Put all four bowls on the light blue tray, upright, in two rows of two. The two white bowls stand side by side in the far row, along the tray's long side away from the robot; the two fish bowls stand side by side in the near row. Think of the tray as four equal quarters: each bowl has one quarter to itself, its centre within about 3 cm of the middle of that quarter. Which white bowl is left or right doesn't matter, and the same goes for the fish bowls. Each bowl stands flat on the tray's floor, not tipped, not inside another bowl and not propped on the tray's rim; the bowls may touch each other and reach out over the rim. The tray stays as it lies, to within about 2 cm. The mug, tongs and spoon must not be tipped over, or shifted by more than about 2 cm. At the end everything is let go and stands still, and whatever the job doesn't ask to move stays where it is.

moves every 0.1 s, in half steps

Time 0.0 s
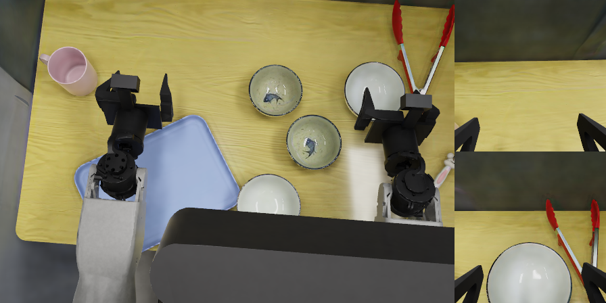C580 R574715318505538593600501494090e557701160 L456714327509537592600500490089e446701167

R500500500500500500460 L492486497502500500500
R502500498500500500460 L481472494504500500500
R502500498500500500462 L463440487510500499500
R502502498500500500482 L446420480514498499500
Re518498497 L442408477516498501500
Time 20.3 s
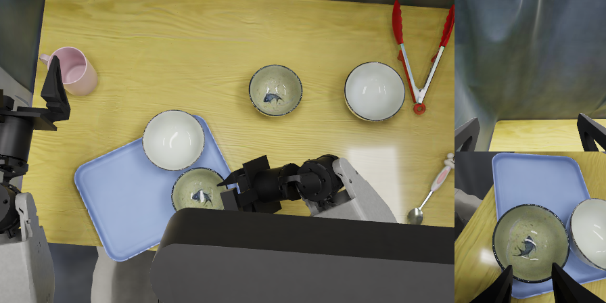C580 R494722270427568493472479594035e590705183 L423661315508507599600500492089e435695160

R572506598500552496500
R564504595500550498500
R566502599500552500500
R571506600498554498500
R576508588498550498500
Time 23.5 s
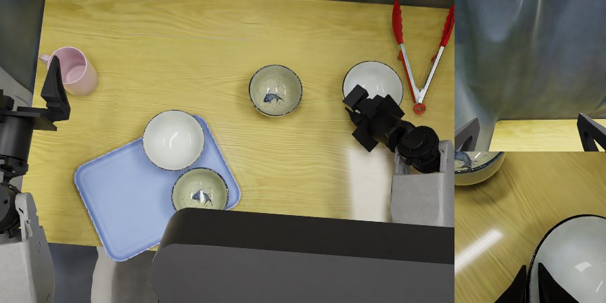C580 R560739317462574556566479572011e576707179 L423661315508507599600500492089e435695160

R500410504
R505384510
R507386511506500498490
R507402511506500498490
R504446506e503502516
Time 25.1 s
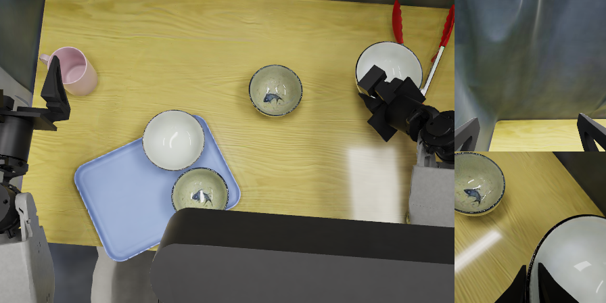C580 R561716317463574556565478572011e580707183 L423661315508507599600500492089e435695160

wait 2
R482500496500494500490
R461500489500486500490
R418500477500466500490
R391498469500452500490
R377498464500446500490
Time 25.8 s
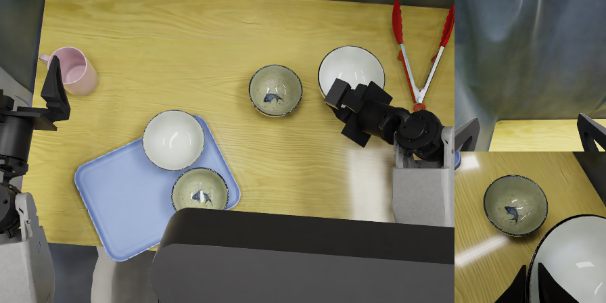C580 R542716312448573545544478587011e583707185 L423661315508507599600500492089e435695160

R377496468500446498490
R377498468500446498490
R379498470502448498490e497508558
R381498468502450498490e485510557
R379498466500452500490
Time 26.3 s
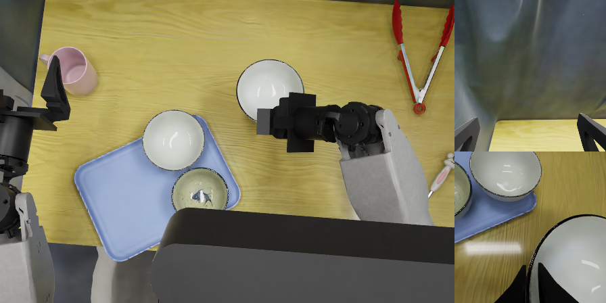C580 R513716303435574519503477597011e585708196 L423661315508507599600500492089e435695160

R376496460500454500490
R378496460502456500490
R380496456500458500490
R380496452500460500490e472502569
R379496450500462500490e470500569
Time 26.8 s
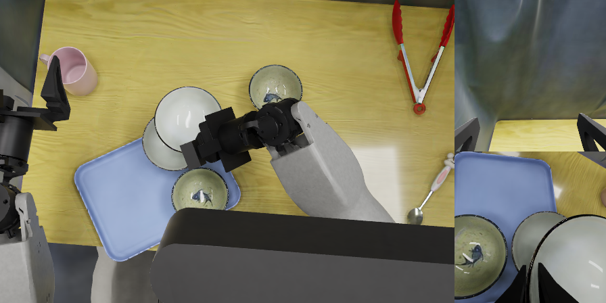C580 R477716287433573489461478589011e576710212 L423661315508507599600500492089e435695160

R381496450500462500490
R382496456500466500490
R375494448500464502490e435496568
R387504449500466502490e447492567
R407514464502470500490
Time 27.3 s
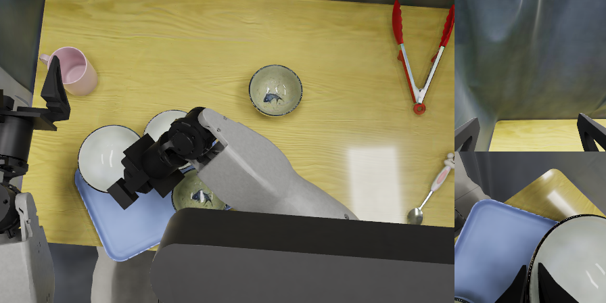C580 R448717273440573468434477572011e564709226 L423661315508507599600500492089e435695160

R439540487502484500490
R455558486500488500490
R481578488498494498490e502498506
R497592492e514500499
R508578499
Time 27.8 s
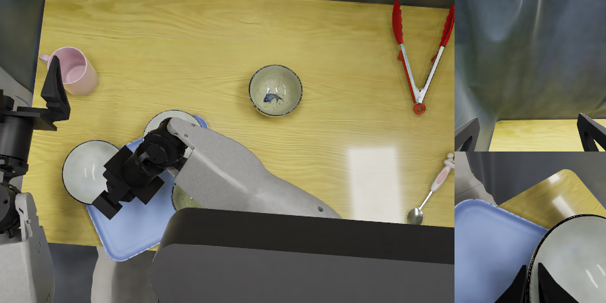C580 R440733270442573464429477566011e560709229 L423661315508507599600500492089e435695160

R507554507
R500530502
R498518496
R498510496498500500515
R498506496498500500515
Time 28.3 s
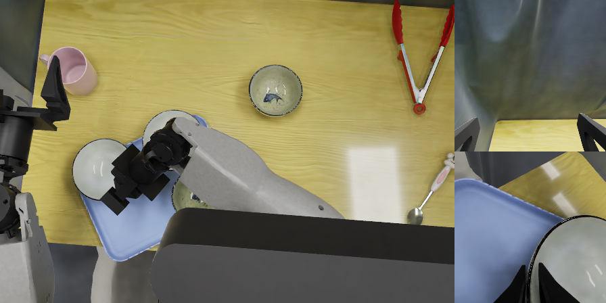C580 R441738272442574465429476566017e561709229 L423661315508507599600500492089e435695160

R498504494498500500513
R500506494
R501508494
R503508494
R502506496
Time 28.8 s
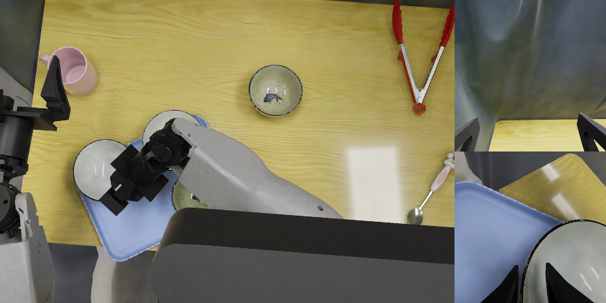C580 R441738271442573465429476567024e561709228 L423661315508507599600500492089e435695160

R502504498
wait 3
R504478496
R507454493
R514428495500504500500
R522416500500506500500
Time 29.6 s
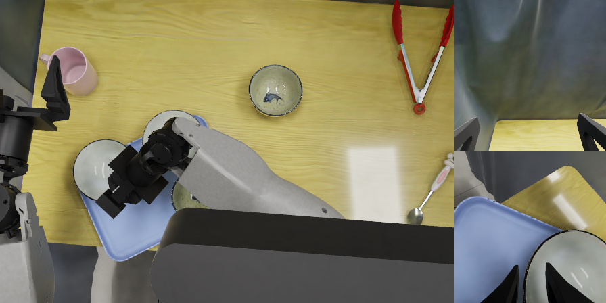C580 R442728269442573464430477568024e562709227 L423661315508507599600500492089e435695160

R552438524500520502512
R580468548500536502512
R612498565496548500507e590500452
R622516562494552499500e589500440
R622516564494552500500
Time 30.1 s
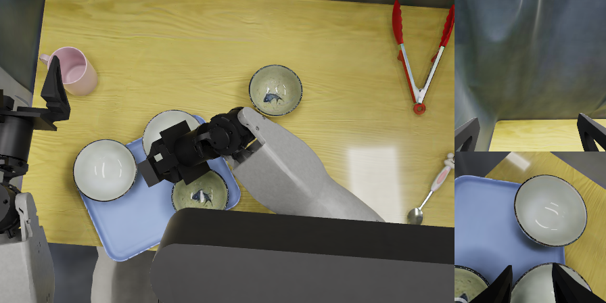C580 R464721285431571487459477589036e577709219 L423661315508507599600500492089e435695160

R620510564496552500500
R615508561496552502500
R613506561496552502500
R613510561494552502500
R612510563496552504500e503498434
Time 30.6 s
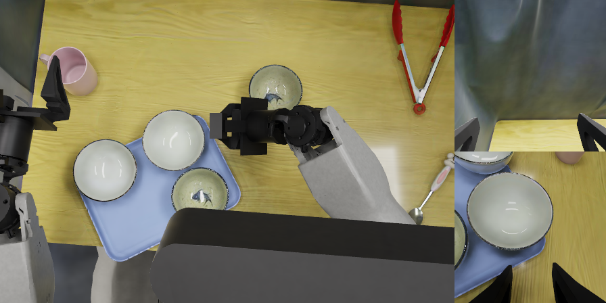C580 R494722304431570519506479598036e587708204 L423661315508507599600500492089e435695160

R601516558498548504500e489500439
R586526545496542504500
R546524524496526504500
R530518518498518502500
R515510509498508500500
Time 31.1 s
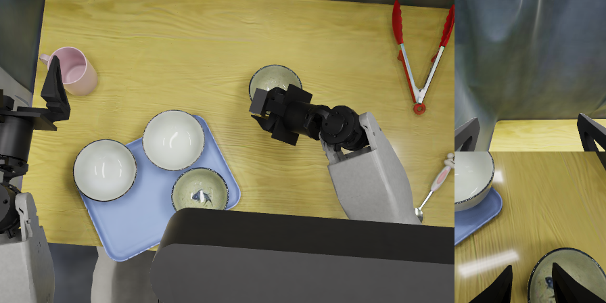C580 R511726313437568537532480593036e585708194 L423661315508507599600500492089e435695160

R504502504
hold
hold
R500518504
R501536508
R503552512
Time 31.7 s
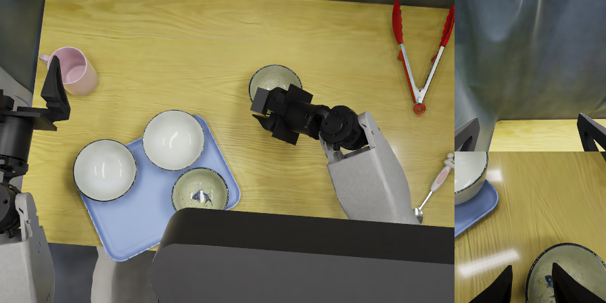C580 R512730315437569537533480592036e584708194 L423661315508507599600500492089e435695160

R503556512
R503550510
R501542508
R498520504500500502464
R498506502500500500464
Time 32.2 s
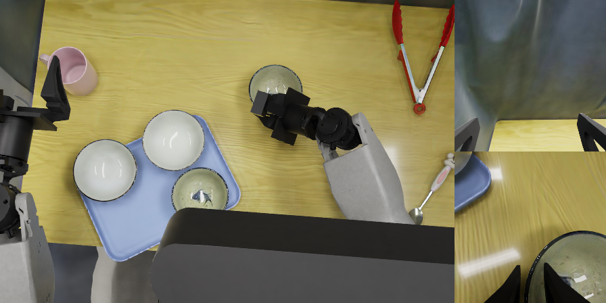C580 R512741316437569536533481592021e582708194 L423661315508507599600500492089e435695160

R498498502502500500479
R500498502502500500489
R500498502502500500489
R498496502502500500489
R500474502
R500450502
